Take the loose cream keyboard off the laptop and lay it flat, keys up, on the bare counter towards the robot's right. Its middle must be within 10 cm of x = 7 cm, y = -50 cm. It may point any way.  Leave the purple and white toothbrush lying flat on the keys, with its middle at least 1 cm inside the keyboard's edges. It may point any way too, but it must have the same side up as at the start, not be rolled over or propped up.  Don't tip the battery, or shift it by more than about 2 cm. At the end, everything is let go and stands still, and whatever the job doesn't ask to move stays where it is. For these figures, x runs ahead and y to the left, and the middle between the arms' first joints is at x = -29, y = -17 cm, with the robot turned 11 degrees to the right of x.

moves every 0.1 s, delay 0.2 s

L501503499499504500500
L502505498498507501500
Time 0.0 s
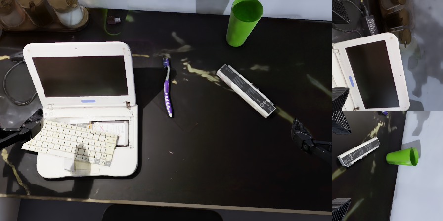C571 R587659305483559579598500520105e575647185 L421658313525558577595499469106e419646192

L501512495496514503500
L504516493495520503500
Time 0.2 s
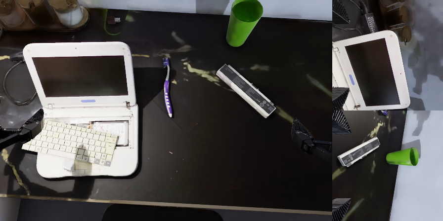C571 R587659305483559579598500520105e575647185 L422659312529559575593499464106e416645191

L502520491494522504500
L502521491494524505500
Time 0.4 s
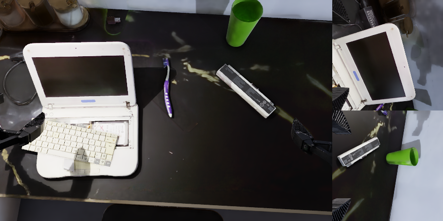C571 R587659305483559579598500520105e575647185 L423662311539562569587500451106e409642191

L502522491495524505500
L503522491495524505500
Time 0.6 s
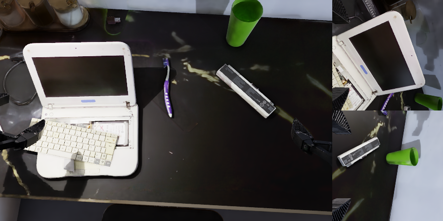C571 R587659305483559579598500520105e575647185 L424665310548565559577501437106e401638192

L504523490495524506500
L504522491496525506500
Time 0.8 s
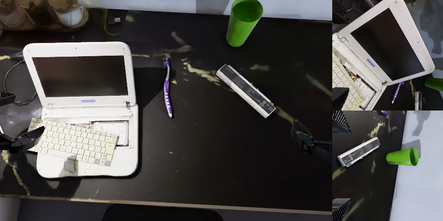C571 R587659305483559579598500520105e575647185 L425669308555568548565501424106e394633195

L504522491496525506500
L503521492497524507500
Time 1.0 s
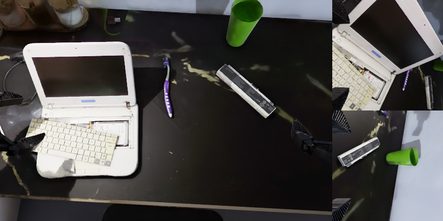C571 R587659305483559579598500520105e575647185 L427674305560573533546501411106e388628200

L504520492498524507500
L504520491499525507500
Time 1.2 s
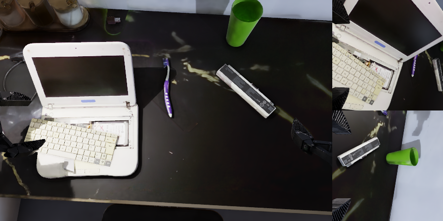C571 R587659305483559579598500520105e575647185 L427677304561575524534502406106e384626203

L504520492500524507500
L503519492500524507500
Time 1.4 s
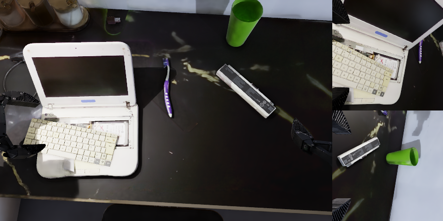C571 R587659305483559579598500520105e575647185 L429682302560579510512503401106e381622210

L503516493500520506500
L502513496500517505500
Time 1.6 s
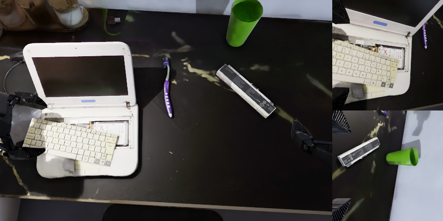C571 R587659305483559579598500520105e575647185 L429685300558581502499503400106e380621214

L502510497500512503500
L501506499500507502500
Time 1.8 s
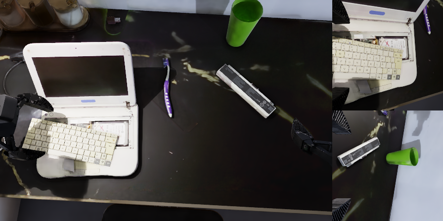C571 R587659305483559579598500520105e575647185 L430688299555583495485503401106e379620219

L500503499500503501500
hold
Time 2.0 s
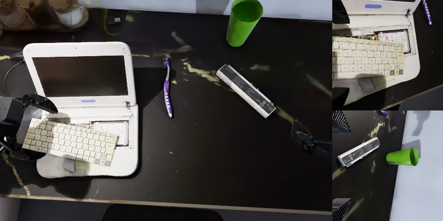C571 R587659305483559579598500520105e575647185 L430689299554584493482503402106e379620220

hold
hold
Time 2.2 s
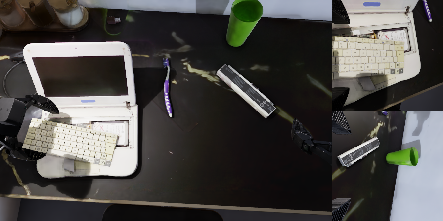C571 R587659305483559579598500520105e575647185 L431689299554584492481503402106e379620220

L498509498
L498515497
L500513497
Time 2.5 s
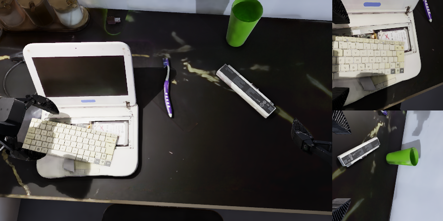C571 R587659305483559579598500520105e575647185 L430691299553584492480503402106e379621220

L501511498
L501510500
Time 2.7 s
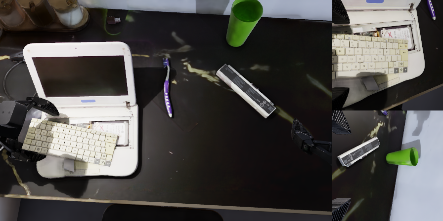C571 R587659305483559579598500520105e575647185 L430693298553584492481503402106e380621220

L502510500
L502508501
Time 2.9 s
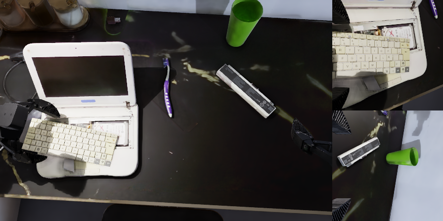C571 R587659305483559579598500520105e575647185 L429695298553584492481503402106e380622220

L501507500
L501506500
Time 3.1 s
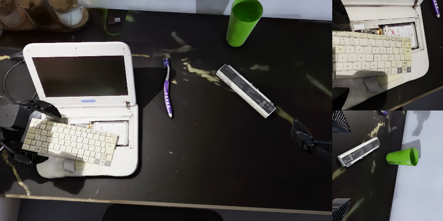C571 R587659305483559579598500520105e575647185 L430697298553584492481503402106e381623220

L501506500
L502506501
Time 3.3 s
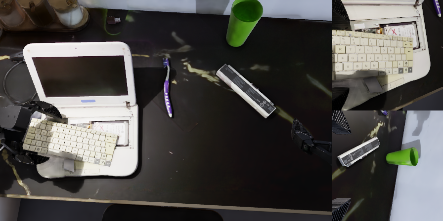C571 R587659305483559579598500520105e575647185 L429698298553584492481503402106e381623220

L501505501
L501502501500500500474
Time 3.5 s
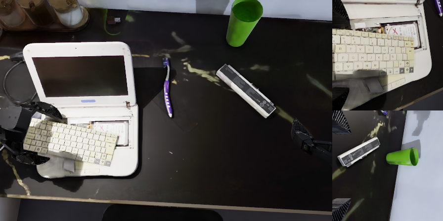C571 R587659305483559579598500520105e575647185 L429699298553584492481503402106e381624221

L501501500500500500474
L502500500500500500477
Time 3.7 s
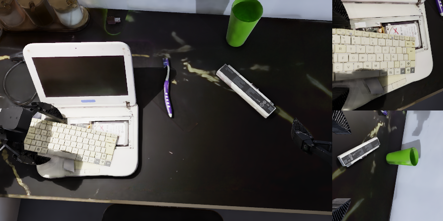C571 R587659305483559579598500520105e575647185 L430699298553584492480503402098e382624221

L501500500500500500488
L500500499500500500490
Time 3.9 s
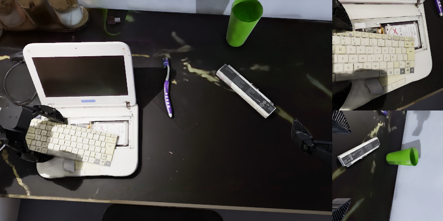C571 R587659305483559579598500520105e575647185 L430699298553584492480503402091e382624221

L500501499500500500490
L500501499500500500490
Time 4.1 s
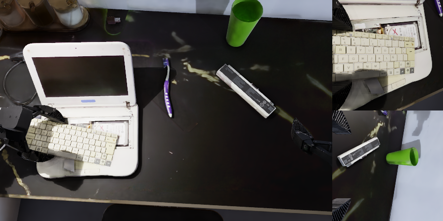C571 R587659305483559579598500520105e575647185 L430698298553584492480503402091e381623221

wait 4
L502489499
L503477499
L524470502
L544471503
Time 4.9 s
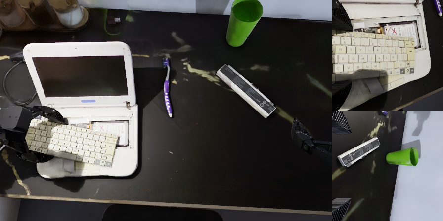C571 R587659305483559579598500520105e575647185 L430695298553584492480503402091e381623220

L562481503
L568491504
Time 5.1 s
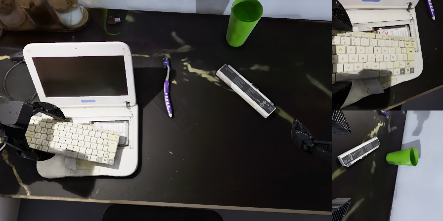C571 R587659305483559579598500520105e575647185 L440689298552585492481503402091e382624222

L572496503499501498490
L572497503
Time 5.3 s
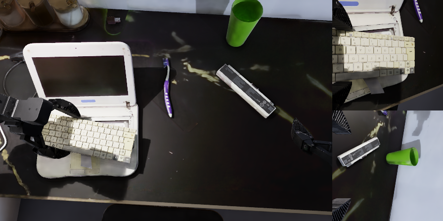C571 R587659305483559579598500520105e575647185 L450689299552585492481503402091e385627224

L571498503
L571498502
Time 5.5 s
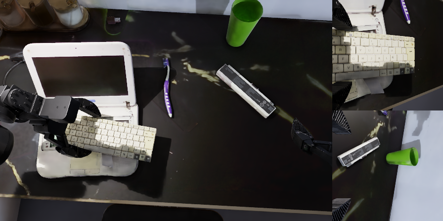C571 R587659305483559579598500520105e575647185 L464689300553585492482502402091e391633228

L571497502499502499490
L572497502
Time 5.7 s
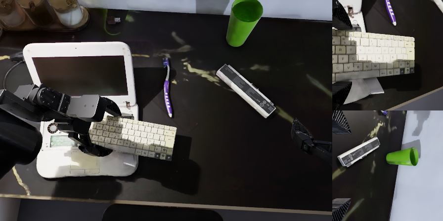C571 R587659305483559579598500520105e575647185 L477689300553585492482502402091e398638234

L570499504
L569499503
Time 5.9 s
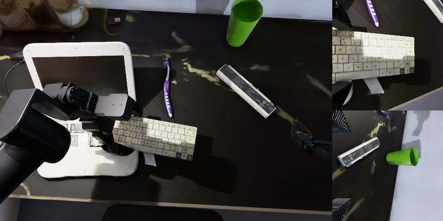C571 R587659305483559579598500520105e575647185 L491689301553584491481501402091e407642239

L569499503
L569499503499501499490
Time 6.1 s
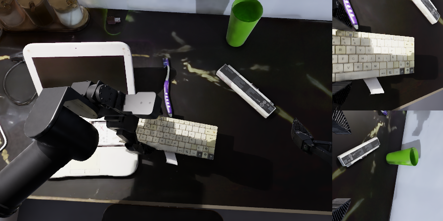C571 R587659305483559579598500520105e575647185 L504689302553584490481501402091e417644245

L569500503
L568500504
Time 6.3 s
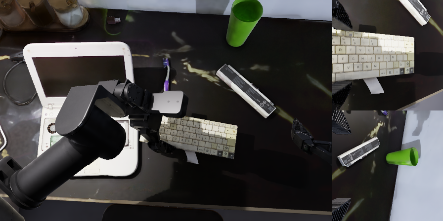C571 R587659305483559579598500520105e575647185 L518690302553584490480500402091e427645249

L564502503e548489524
L560505502e545485523
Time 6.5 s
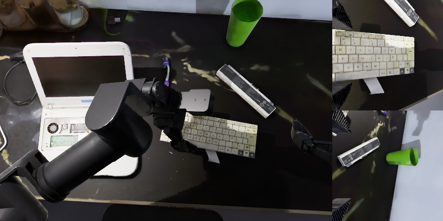C571 R587659305483559579598500520105e575647185 L532690303554584489480500402091e438645253

L547513503
L540517502
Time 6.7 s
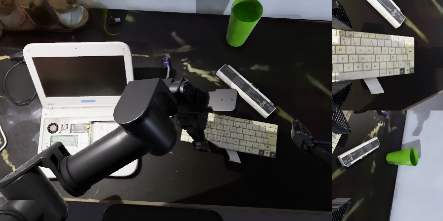C571 R587659305483559579598500520105e575647185 L544691303554584489480500402091e447643257

L523523501
L509522504e503485519
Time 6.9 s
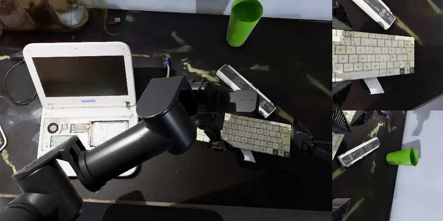C571 R587659305483559579598500520105e575647185 L553695303555583489480499402091e452640260

L503518501e501491511
L499513503
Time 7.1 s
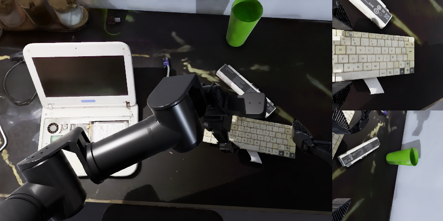C571 R587659305483559579598500520105e575647185 L556700303554583489480500402091e453637263

L499506502
hold
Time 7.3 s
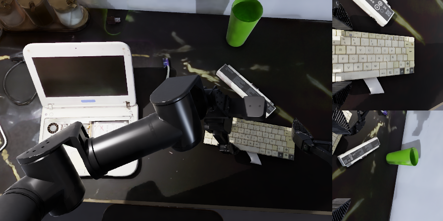C571 R587659305483559579598500520105e575647185 L555703304554584489480500402091e453636265

L502498499
L502498499
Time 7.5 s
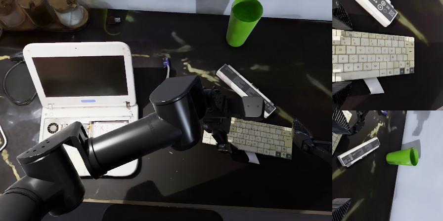C571 R587659305483559579598500520105e575647185 L555703304553584489480500402091e453636265

L502498499
L502499499
L502499500
L501499500
hold
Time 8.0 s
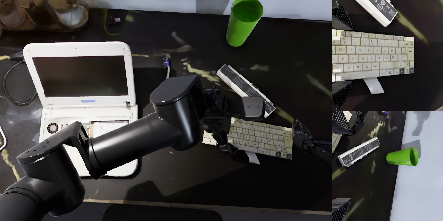C571 R587659305483559579598500520105e575647185 L555703304554584489480500402091e453636265

hold
L500500500500501500516
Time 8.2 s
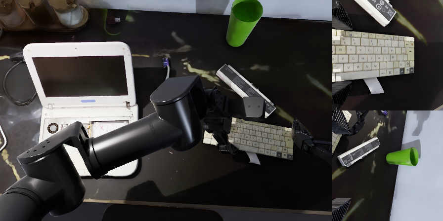C571 R587659305483559579598500520105e575647185 L555703304554584489480500402091e453636265

L500499500500501500516
L499500500499500501514
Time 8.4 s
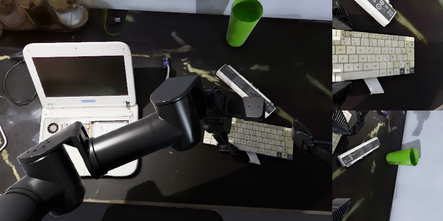C571 R587659305483559579598500520105e575647185 L556703304554584489479501402095e453636265

L499501500499500501507
hold
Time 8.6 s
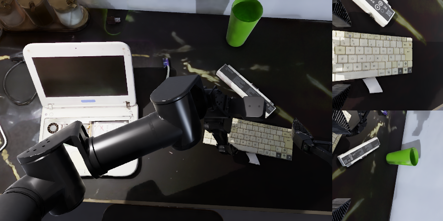C571 R587659305483559579598500520105e575647185 L555703304553584489479500402104e454636265

hold
hold
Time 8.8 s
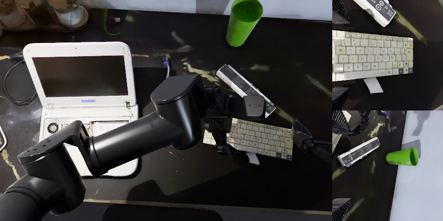C571 R587659305483559579598500520105e575647185 L555703304553584489479500402106e454636265

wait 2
L500490500
L499480500
L491461500
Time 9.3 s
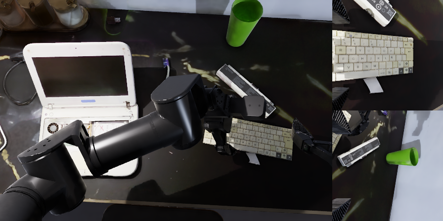C571 R587659305483559579598500520105e575647185 L555702304553584488479499402106e454636265

L482448500
R491503503497497502500 L466450500e461489515
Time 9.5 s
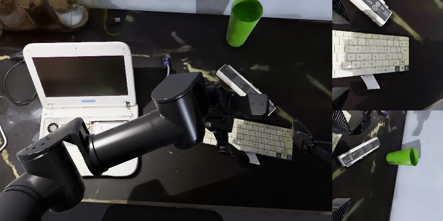C571 R587659305483559579598500520105e575647185 L554695303552584487479498402106e452635267

R482507507494494504500e522498516 L453459497e449491510
R464512515490489508492e532499538 L438478497
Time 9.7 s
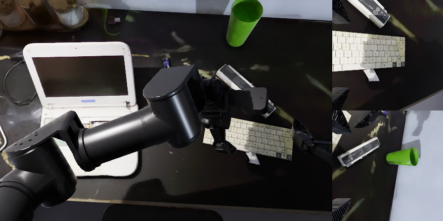C571 R586660305482560578598502521105e577647187 L549684302553583487478498402106e445633269

R453517519485487510492 L437486493
R443519524486485512486 L433494492
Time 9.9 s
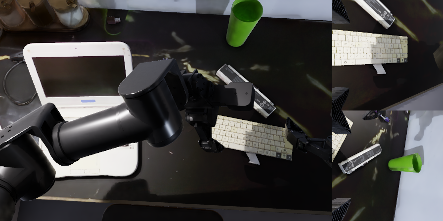C571 R580662307473564572596509527105e582647194 L537679301553584488478500402106e434632270

R464509518491492507489 L461497496
R464512516488494507493e545475539 L461497495
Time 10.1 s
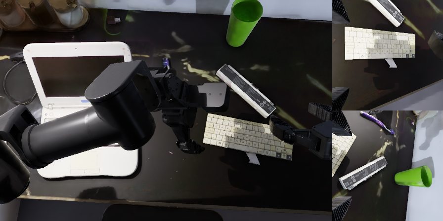C571 R568666311461568562591520536097e587647203 L523678300553584488479499402106e423631267

R457517520483497505490e542472556 L448494492
R440522526478497506493e530473576 L431496494
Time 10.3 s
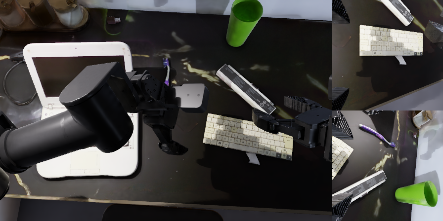C571 R562669313455569557589525539091e591645209 L518677298553584487478500402106e414630264

R425524529476500503487e505480590 L434495492
R419526532474503499490e482485596 L434495492
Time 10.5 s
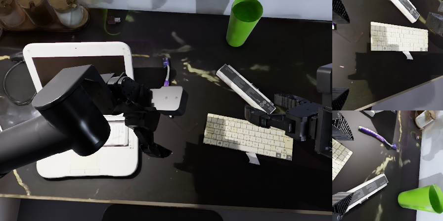C571 R556672316453572551587530538086e594643216 L504676297553584488479499402106e404628259

R413527534473507492486e467484599 L433495492
R409529535473509486490e454480600 L433495492
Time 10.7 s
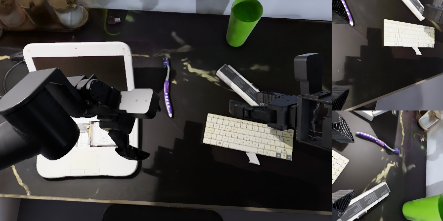C571 R546676320452575545587535534079e594641226 L491675295553584488478499402106e393624251

R408532533472511477486e439474602 L434496493
R411536530472512469490e423466601 L434496494e463454461
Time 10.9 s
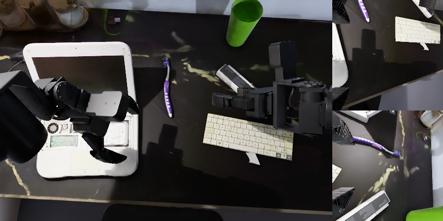C571 R535679326455580540589536527072e590640237 L478674293554583487478499402106e383617244

R423533523475510467486e418460590 L441497495e472453469
R438524516480507468490e420455573 L449499495
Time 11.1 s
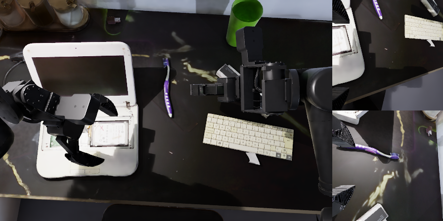C571 R521684332467589531594529515064e579636252 L465673292554583487478500402106e376608237

R463509511491502481486 L464500496
R487506509496502490490 L474501498
